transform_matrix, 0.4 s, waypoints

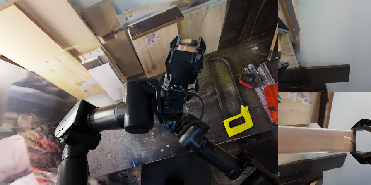R 509 -31 253, 94 -20 26, -21 -98 0, 107. L 541 -44 422, 96 -20 -20, -21 -98 0, 52. Camera 306 -3 852, 19 22 -96, 4 -98 -22
right matrix: -0.256 -0.211 0.943 0.509 0.056 -0.978 -0.203 -0.031 0.965 0.001 0.262 0.253; gripper: 0.107
left matrix: 0.198 -0.209 0.958 0.541 -0.046 -0.978 -0.203 -0.044 0.979 -0.004 -0.203 0.422; gripper: 0.052

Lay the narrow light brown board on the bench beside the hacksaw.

right matrix: -0.254 -0.213 0.943 0.508 0.053 -0.977 -0.206 -0.032 0.966 -0.002 0.260 0.252; gripper: 0.102
left matrix: 0.198 -0.208 0.958 0.542 -0.044 -0.978 -0.203 -0.044 0.979 -0.002 -0.203 0.422; gripper: 0.011
